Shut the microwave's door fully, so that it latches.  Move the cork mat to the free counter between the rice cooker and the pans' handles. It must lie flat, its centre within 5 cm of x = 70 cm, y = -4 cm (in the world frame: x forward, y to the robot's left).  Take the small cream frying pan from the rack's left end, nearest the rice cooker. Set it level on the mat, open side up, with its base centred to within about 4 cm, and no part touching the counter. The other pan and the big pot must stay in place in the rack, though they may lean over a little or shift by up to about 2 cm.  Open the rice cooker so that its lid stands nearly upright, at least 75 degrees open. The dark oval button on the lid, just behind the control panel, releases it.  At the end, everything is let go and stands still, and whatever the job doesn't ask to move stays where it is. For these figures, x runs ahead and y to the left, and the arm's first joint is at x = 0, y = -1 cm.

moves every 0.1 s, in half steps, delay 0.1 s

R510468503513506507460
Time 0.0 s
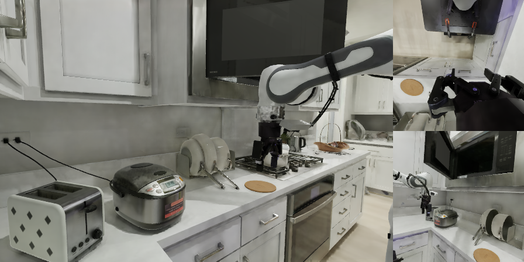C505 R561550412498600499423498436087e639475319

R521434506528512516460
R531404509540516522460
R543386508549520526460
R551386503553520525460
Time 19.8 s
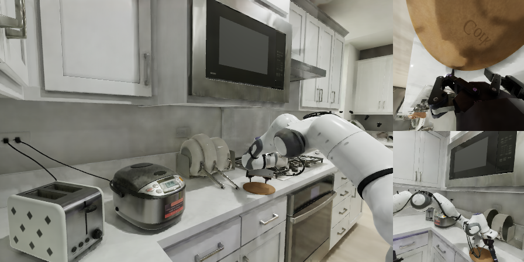C505 R600612551512590542405498531087e593517412

R509498385480532504500
R507498383480534506500
R507498383480534506500
R503498383480536506500
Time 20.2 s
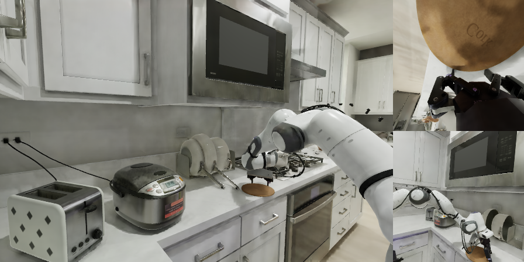C505 R600612542516592536410498544087e589512408

R501498383483538508500
R497498384483540508500
R495498382483542508500
R491498382485542507500
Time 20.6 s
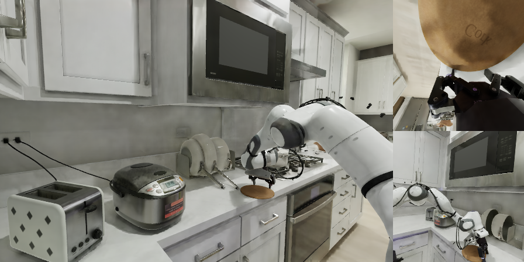C505 R600612533520593530420498559087e586507404

R487498385485542509500
R481498387485542509500
R477498388485544509500
R472498392487542511500
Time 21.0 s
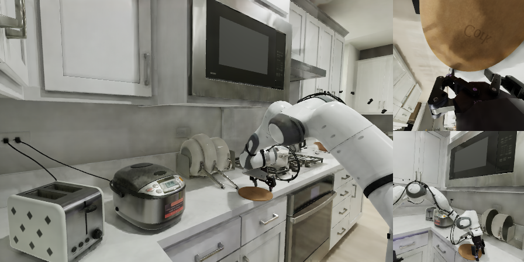C505 R599612523523595523433498574087e582504399

R466498397487538511500
R459496405489534511500
R455494410487530511500
R450494414487524511500
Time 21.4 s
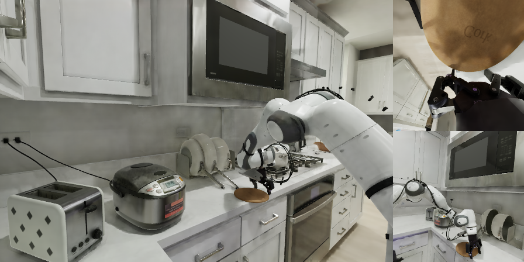C505 R595613515523596517447498585087e579501395

R446494417487522511500
R442494419489520511500
R440494419489520511500
R438492417489520511500
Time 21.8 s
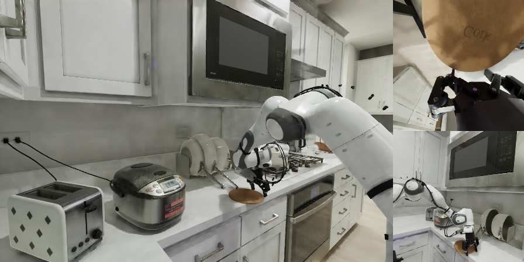C505 R588613510522597514456497590087e577500393

R436492418489520511500
R500500500500500500500
R500500500500500500500
R513500505
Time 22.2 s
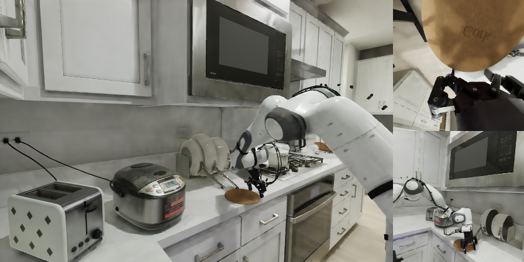C505 R584613508522597513459496591087e576500391

R513500505
R510500503
R510500503
R508496503494500503500
R504492500488500505500
R489492485486504505500
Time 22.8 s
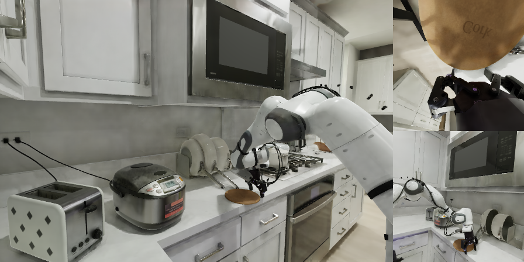C505 R585613509522597514459496591087e576500392

R500500500500500500500
hold
hold
hold
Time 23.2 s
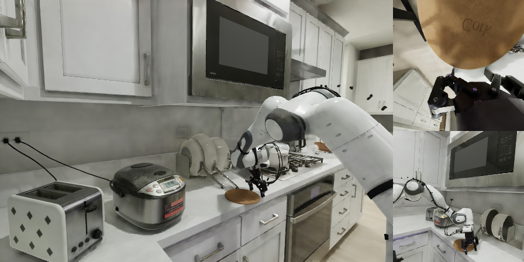C505 R586613510522597513460497591087e577500393

hold
R494492497496500500500
R489484493492500503500
R489484493492500503500
R489486493492500503500
R489486491494500503500
R489486491
